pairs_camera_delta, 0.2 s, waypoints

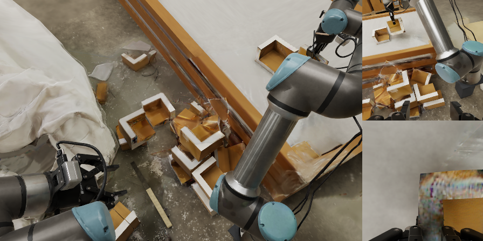R 566 -272 1183, -5 54 84, -79 49 -36, 21. L -149 142 640, 64 4 77, 38 85 -36, 59. Camera 1257, 0 -51 -86

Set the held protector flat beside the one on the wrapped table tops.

R: position x=+32 y=+7 z=+7 rotation rx=+0.0 ry=-0.3 rz=+0.0 grip=-21 | L: grip=+1
